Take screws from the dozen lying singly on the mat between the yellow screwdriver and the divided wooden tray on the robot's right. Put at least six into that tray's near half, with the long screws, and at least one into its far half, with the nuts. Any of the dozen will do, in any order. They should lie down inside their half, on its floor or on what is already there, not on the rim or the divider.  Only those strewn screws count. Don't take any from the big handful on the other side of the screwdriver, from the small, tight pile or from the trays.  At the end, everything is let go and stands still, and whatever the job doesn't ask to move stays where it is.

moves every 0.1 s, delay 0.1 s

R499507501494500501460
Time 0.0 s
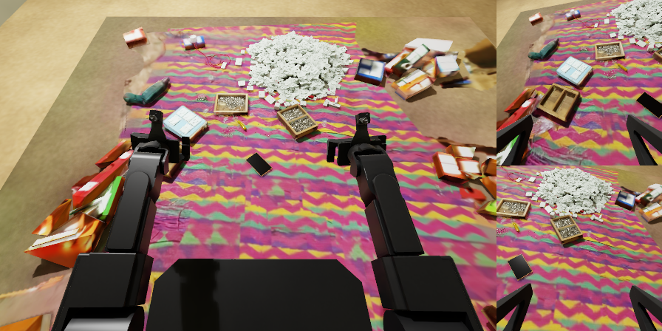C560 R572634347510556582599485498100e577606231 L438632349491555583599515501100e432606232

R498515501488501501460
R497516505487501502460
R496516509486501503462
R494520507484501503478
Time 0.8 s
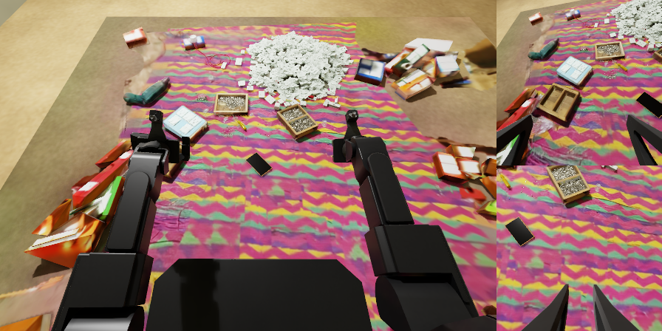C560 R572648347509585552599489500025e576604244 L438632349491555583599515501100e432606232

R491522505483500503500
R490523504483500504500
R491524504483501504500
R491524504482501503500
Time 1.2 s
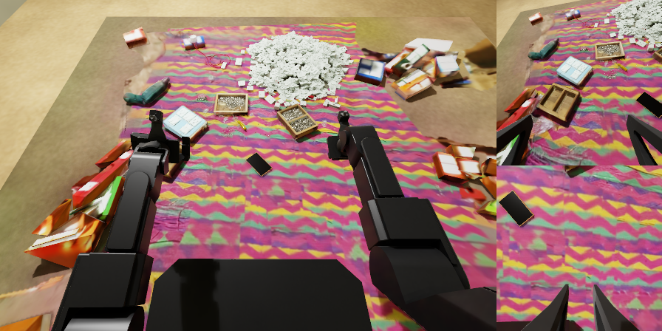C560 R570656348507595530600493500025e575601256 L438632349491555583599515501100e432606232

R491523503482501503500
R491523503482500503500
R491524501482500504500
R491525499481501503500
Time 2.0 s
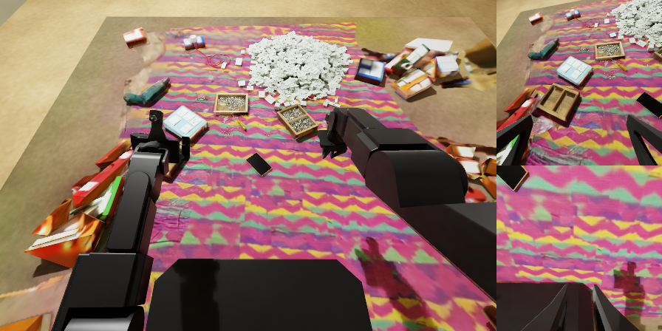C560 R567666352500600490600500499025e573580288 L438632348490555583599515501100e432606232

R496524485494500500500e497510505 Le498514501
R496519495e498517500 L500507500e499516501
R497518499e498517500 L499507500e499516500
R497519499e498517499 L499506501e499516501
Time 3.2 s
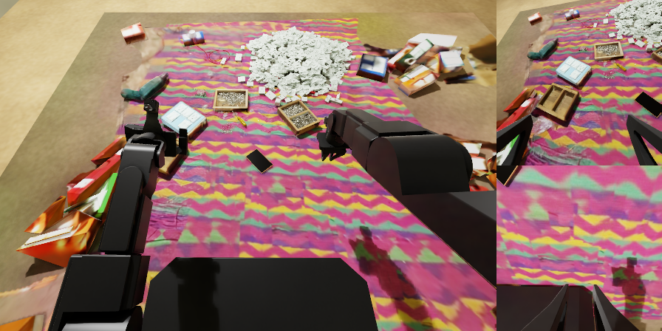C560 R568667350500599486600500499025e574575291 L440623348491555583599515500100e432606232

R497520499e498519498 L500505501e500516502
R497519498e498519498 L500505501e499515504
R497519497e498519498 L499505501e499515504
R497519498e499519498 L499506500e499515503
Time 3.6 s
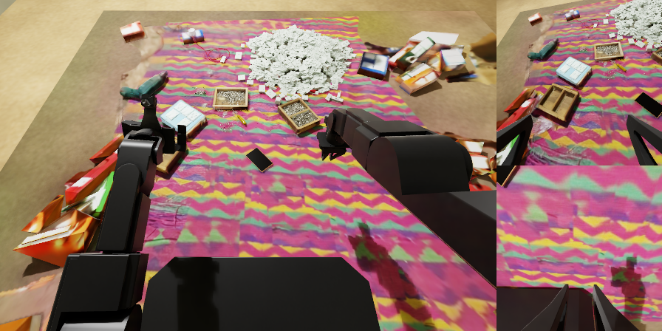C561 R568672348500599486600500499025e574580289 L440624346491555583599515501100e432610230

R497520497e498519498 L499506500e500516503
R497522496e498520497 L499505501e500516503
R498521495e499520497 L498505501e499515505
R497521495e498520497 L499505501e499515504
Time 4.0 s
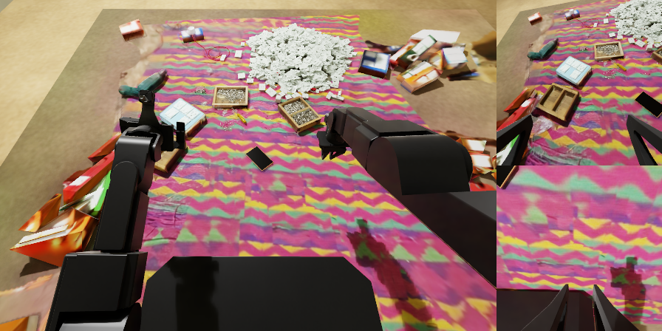C561 R565665348500599487600500499025e570574289 L437615346491555583599515501100e429604230

R498521496e499520497 L499506500e499515503
R498521496e499519498 L499506500e500516503
R498522497e499519498 L500505500e500516502
R499521496e499519498 L500506500e499515505
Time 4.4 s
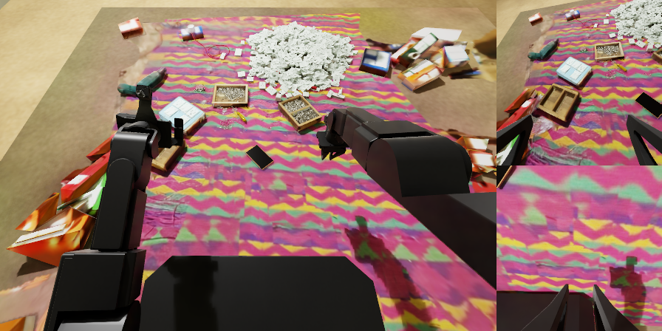C561 R566668352500599487600500499025e572577292 L439615350491555583599515501100e430607235

R499521496e499520497 L500506500e499515504
R499520496e499520497 L501508500e500515503
R499521496e499520497 L501507500e500516502
R499520496e498509503 L501507500e501513502
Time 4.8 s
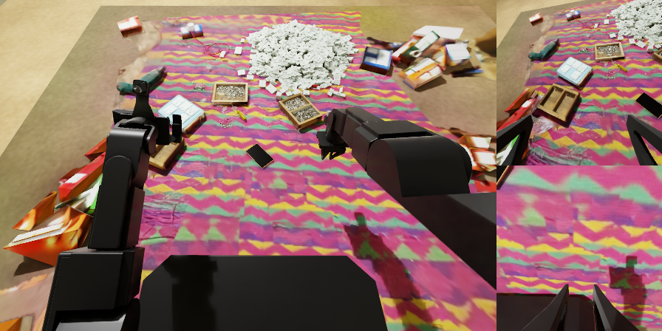C561 R564668352500599487600500499025e570577292 L437612350491555583599515501100e428606236

R499519496e498509504 L500506500e499512505
R499518492 L500506499
R498513500 L501504499
R498512502 L501502500
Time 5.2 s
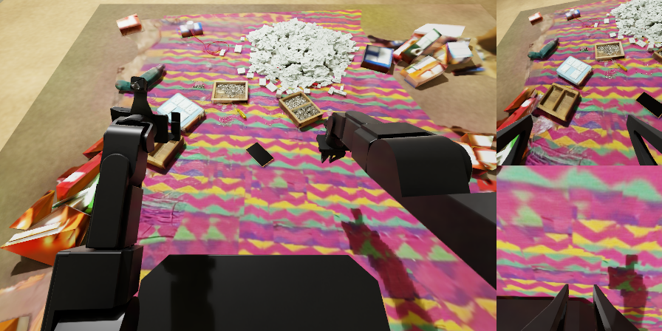C561 R570668349500599486600500499025e575575291 L441608348491555583599515501100e433605234

R498512502 L502502500
R498512502e499513500 L501503500
R498511502e499514500 L501504500
R498512502 L500504500
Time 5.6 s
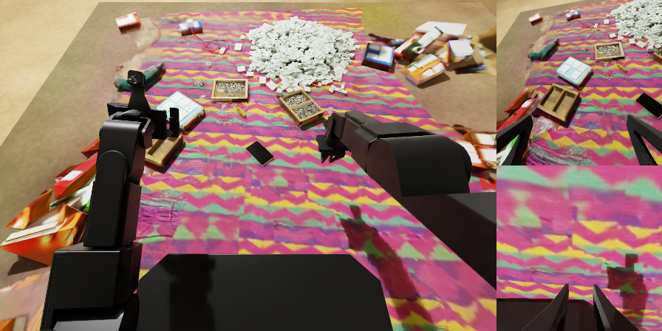C561 R564669349500599485600500500025e571575292 L437605348490555583599515502100e428605235

R498513501 L500503500
R498514501
R498513501 L501503500
R498513501 L500503500
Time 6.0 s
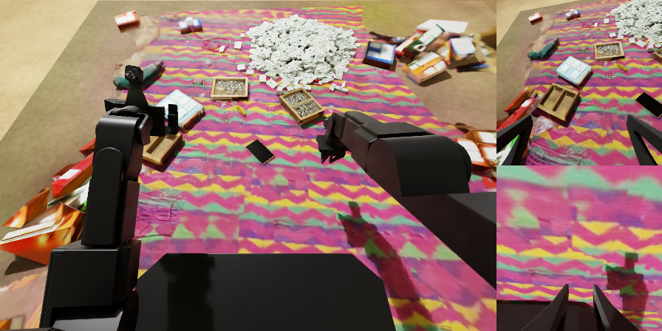C561 R565670348500599485600500499025e571577291 L438603347491555583599515501100e428606236

R498513501 L500503500
R498514501e499515498 L500502500
R498513501e499515498
R499513501 L500503500
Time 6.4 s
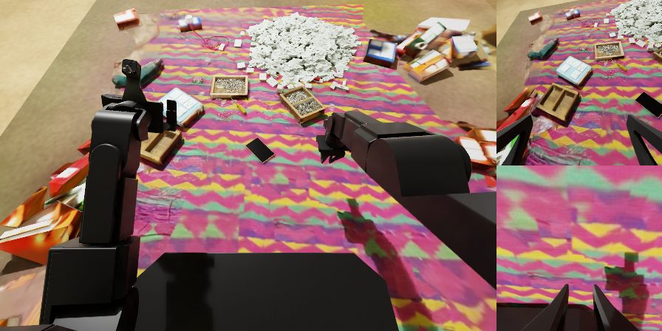C561 R567670348500599485600500498025e573577291 L440600349491555583599515500100e429605238

R499514501 L499504499e500512506
R499514500 L499504499
R499515501 L500503500
R499514500 L500504500
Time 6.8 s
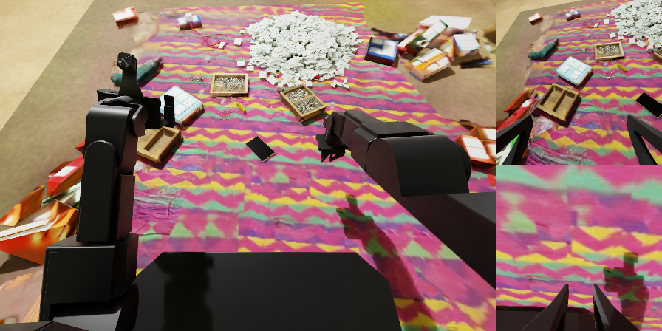C561 R567665349500599486600500499025e573573292 L439593349491555583599515501100e429601240

R500514500 L500503500
R499514500 L500504500e499511507
R499514499 L500503500
R500514500 L501503500
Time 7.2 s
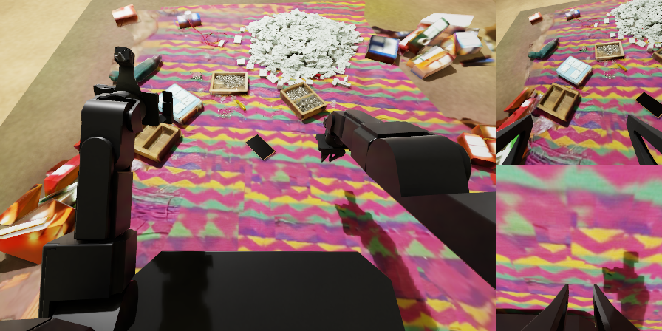C560 R566668351500599486600500500025e572576293 L438593349490555583599515502100e429604241

R500514500 L501504499
R500514500 L501503500
R500514500 L500502500
R500514499 L500503500
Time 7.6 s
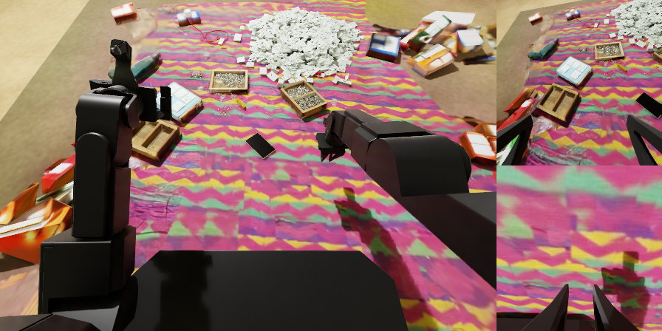C560 R564670350500599486600500499025e570578292 L437593350491555583599515501100e426605243

R500513498e499504505 L500504500
R500513498e499504505 L500504500
R500512496 L500502499
R499509500
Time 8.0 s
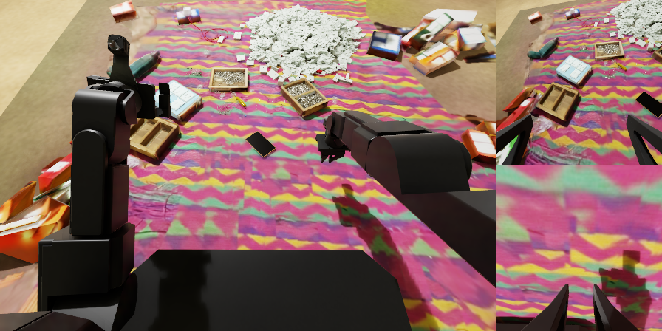C562 R569672344500599486600500498025e575578287 L442591344491555583599515500100e430606238

R499508501
R500509501
R500509501
R500509501
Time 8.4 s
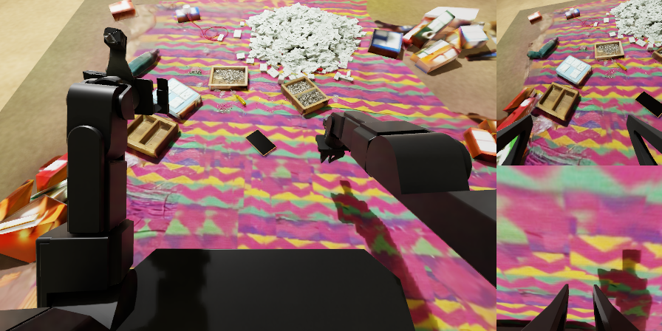C560 R569668350500599486600500499025e574574294 L442585350491555583599515501100e430602246

R500511501
R500510501
R500509501
R501509500
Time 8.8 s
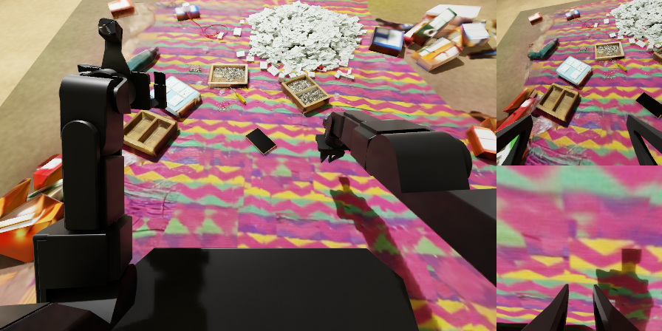C561 R569669345500599486600500498025e575575288 L442582345491555583599515500100e430602243

R500509500
R501510500
R500510500
R501509500
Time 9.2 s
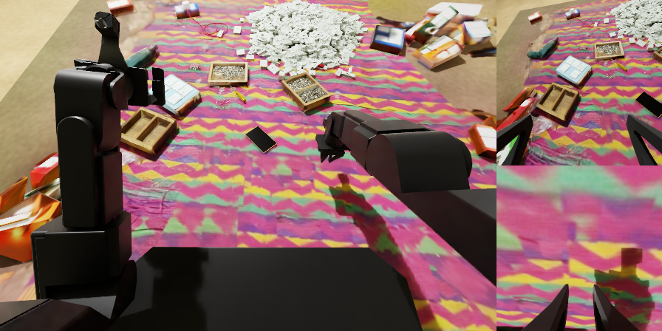C560 R569670350500599486600500499025e574575294 L442581350491555583599515501100e430602249

R500506500
R501503500
hold
L500498500
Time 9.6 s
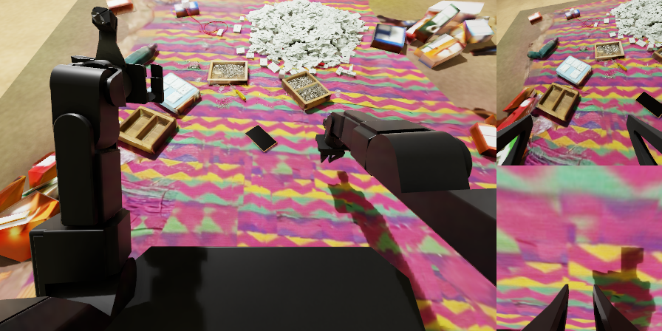C560 R565665353500599486600500499025e571570297 L438574353491555583599515501100e426597253

hold
hold
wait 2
R503500502501500499500e502502499
R511497507503501498500e504502497
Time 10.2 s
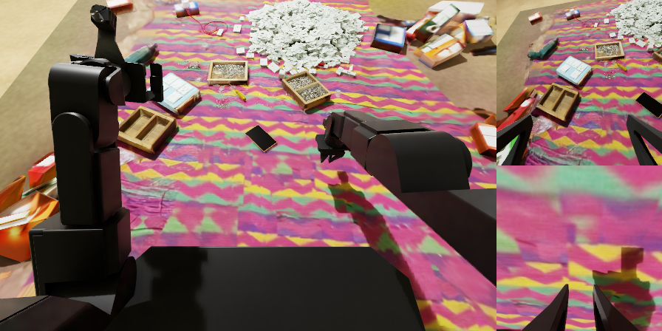C560 R565665353501599486600499499025e571570297 L438574353491555583599515501100e426597254

R519491515506504497500e509502496
R529484524510506495500e514502495
R539478529513504491500e519502494
R547477523512502487500e524504490
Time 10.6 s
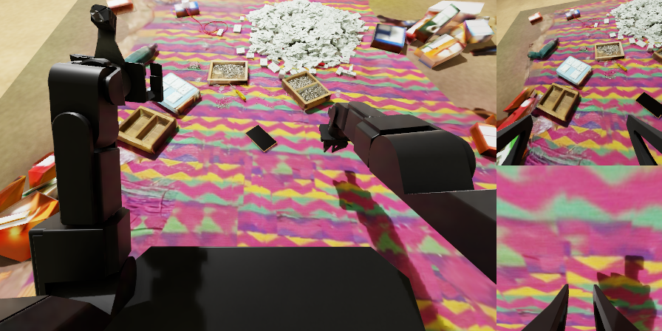C560 R570658363504600497600496494025e573570296 L438574353491555583599515501100e426597254

R536477520512502491500e524506487
R522474520513499493500e523506486
R507472517514497495500e525505486
R496476508512494495500e526505484
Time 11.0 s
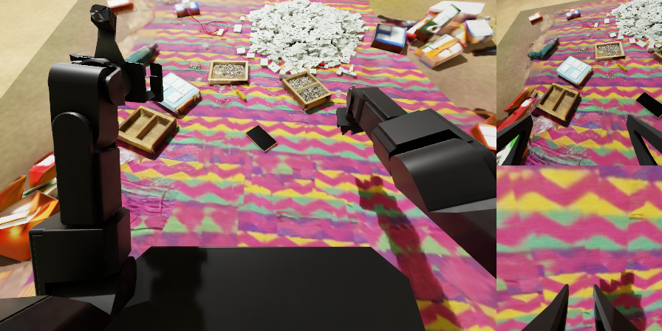C560 R582646372516598514598486488025e581570293 L438574353491555583599515501100e426597254

R484485495508491497500e526505483
R469494482505489500500e524504483
R460502468502487501500e524504483
R456512453497486503500e523504482
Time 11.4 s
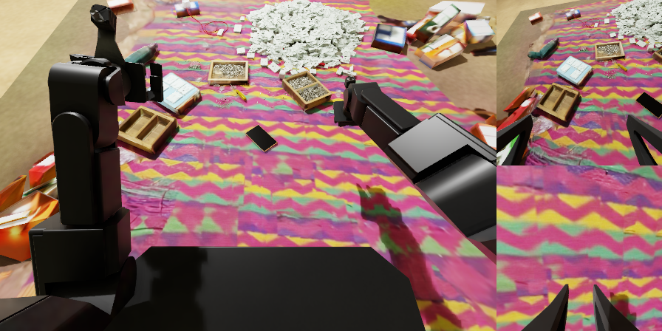C560 R575639372517595527599484495025e590570288 L438574353491555583599515501100e426597254

R455519440493486504500e521504482
R458523430490486505500e520503483
R462524423488487505500e519502483
R470523420487489504500e517502484
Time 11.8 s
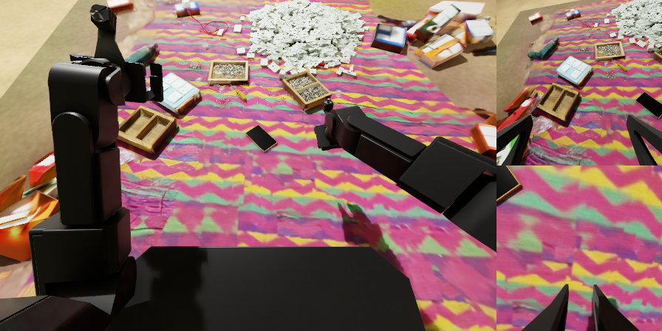C560 R558644351507598520599491512025e598571283 L438574353491555583599515501100e426597254

R476521423486490504500e515502486
R482517431487492504500e512502488
R490513445490495503500e510501490
R496509462493497501500e507502492
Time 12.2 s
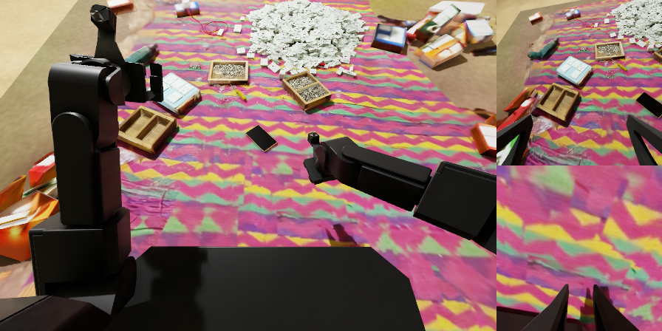C560 R548650326500600505597498524025e602570280 L438574353491555583599515501100e426597254

R500507478495499500500e504502495
R501506487
R502506489
R502506489
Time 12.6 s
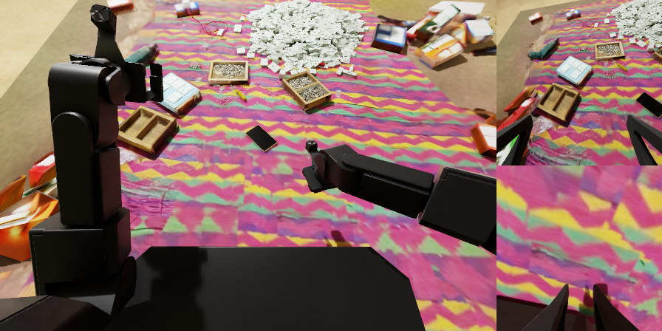C560 R547650321500600503597499526025e603570279 L438574353491555583599515501100e426597254

R502506489
R502505490
R502503493
R500502497
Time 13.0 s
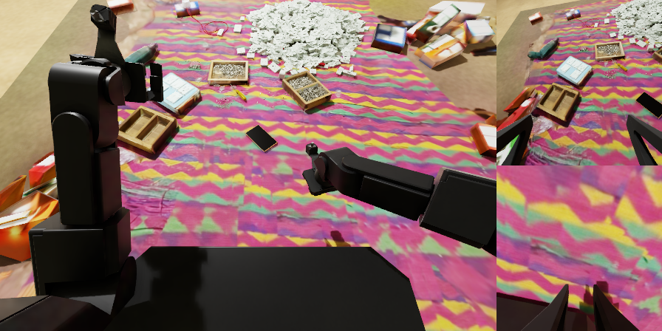C560 R548651319500600501597500526025e603571278 L438574353491555583599515501100e426597254

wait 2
B505499500
B510499500
B515499501
B519499501
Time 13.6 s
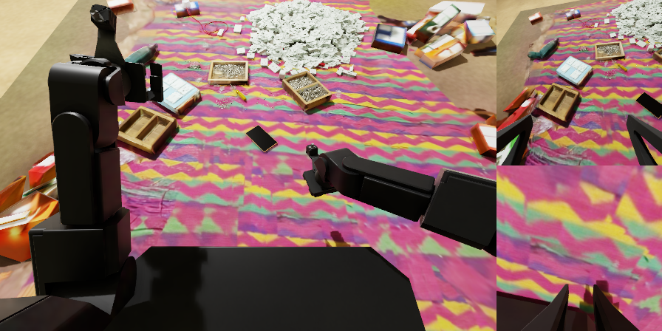C560 R548652319500600500597500526025e603571279 L438574354491555583599515501100e426597254

B520499502
B520498501
B520498501
B520498501
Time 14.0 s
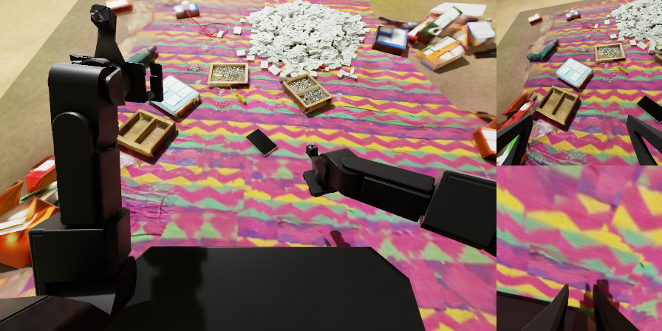C560 R551651313500600500597500526025e606570274 L441573348491555583599515501100e429597248

B520498502
B520498502
B520498502
B520498502
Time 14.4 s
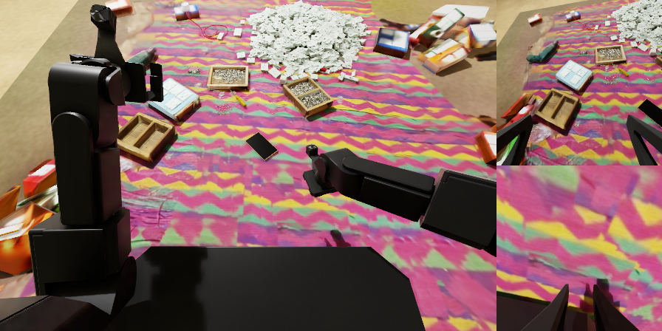C561 R549656313500600500597500526025e605575273 L439578347491555583599515501100e427601248

B520498501
B520498501
B520498502
B520498502
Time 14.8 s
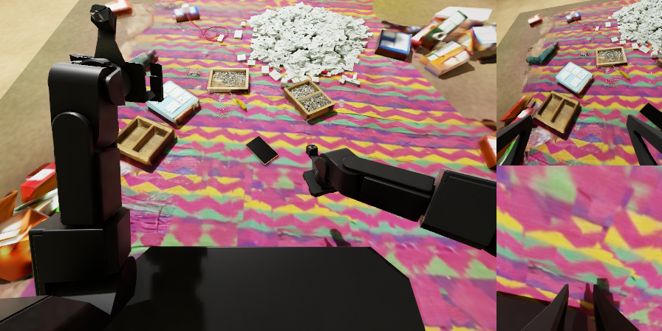C561 R551656314500600500597500526025e606575274 L441578349491555583599515501100e429601250

B520498502
B520498502
B520498501
B520499501
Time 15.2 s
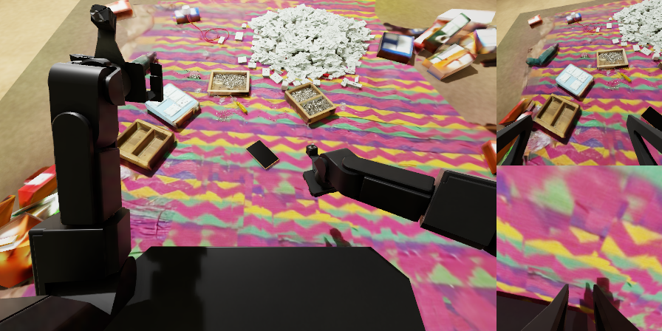C561 R550657313500600500597500525025e605576273 L440579349491555583599515500100e428602249

B520499502
B520499502
B520498501
B520498501
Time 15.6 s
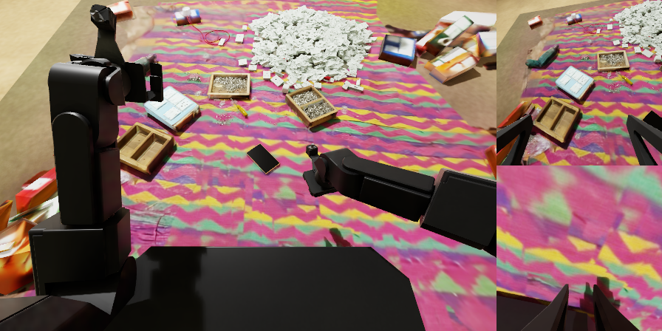C560 R552656316500600500597500526025e608575276 L442578351491555583599515501100e430601251

B519498502
B519498502
B519498502
B520498502
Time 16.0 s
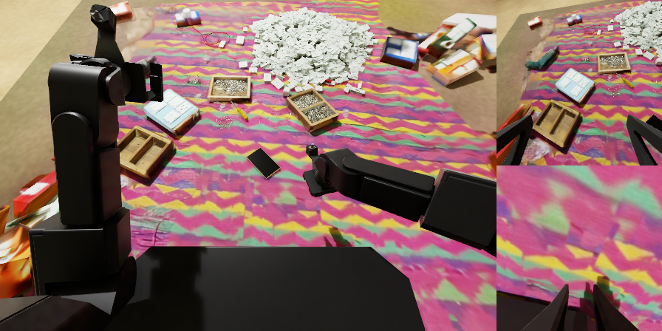C561 R548656313500600500596500527025e604575274 L437578347490555583599515502100e427601247

B520498501
B520498501
B520498502
B520498502
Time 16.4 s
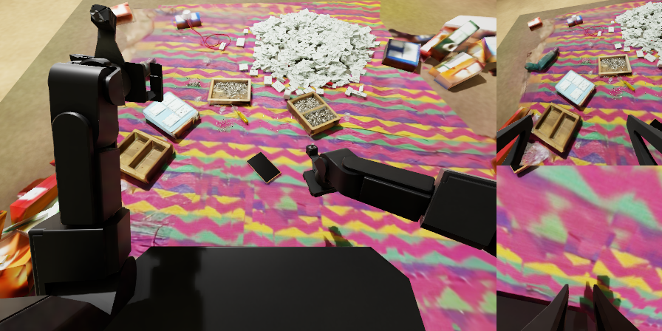C561 R550654310500600500596500526025e606573270 L440576344491555583599515502100e429600244

B520498502
B520498502
B520498501
B520498501
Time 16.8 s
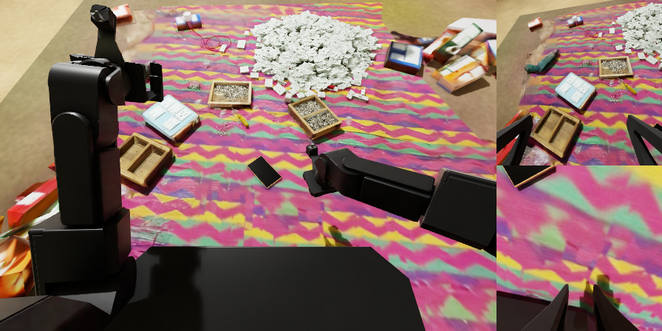C560 R549656316500600500597500526025e604575276 L438578350491555583599515501100e427601251

B520499502
B520499502
B520499502
B520498502
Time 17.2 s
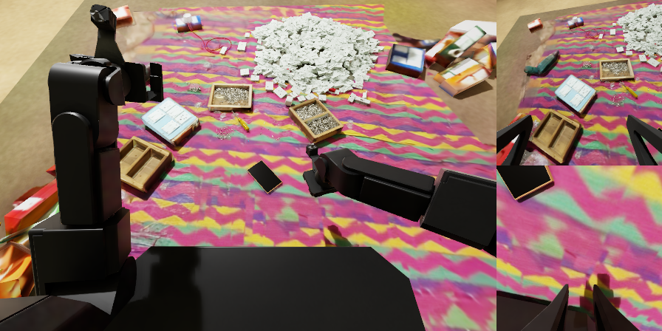C560 R550657314500600500597500523025e605576272 L441579351493555583599515499100e426602252

B520498501
B520498501
B520498502
B520498502
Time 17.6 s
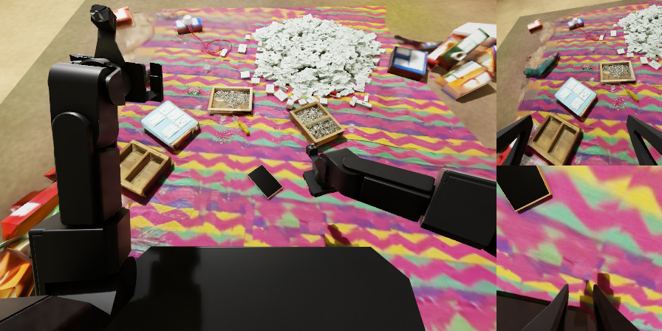C561 R550654314500600500597500526025e606573274 L439576349491555583599515501100e428600249

B520498502
B520498502
B520498501
B520498501
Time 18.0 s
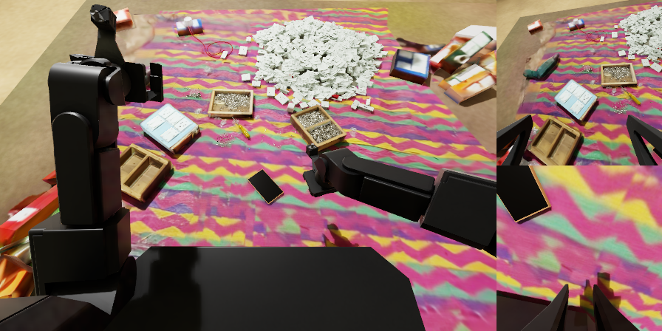C561 R549659315500600500597500525025e604578274 L439581350491555583599515500100e426605250

B520498502
B519499502
B519499502
B519499501
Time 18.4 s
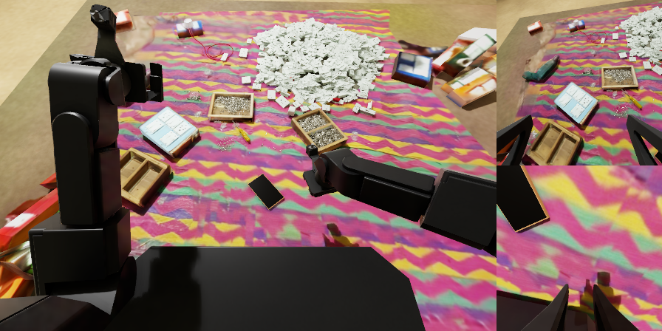C560 R547654316500600500597500526025e603574276 L437576350491555583599515501100e425600251

B520498501
B520498501
B520498502
B520498502
